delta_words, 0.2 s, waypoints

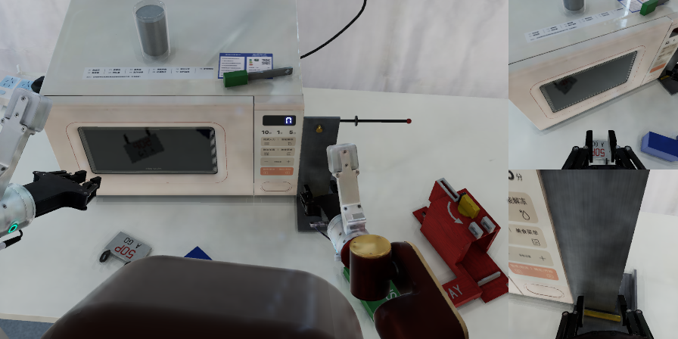R 126 890 678, -17 43 89, 98 -1 19, 43. L -250 697 547, 36 58 73, 90 0 -44, 20. Camera 939, 0 78 63, 100 0 0

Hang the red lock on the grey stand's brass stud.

R right 3 near 6 tipaway 0 close 2 L right 0 open 1
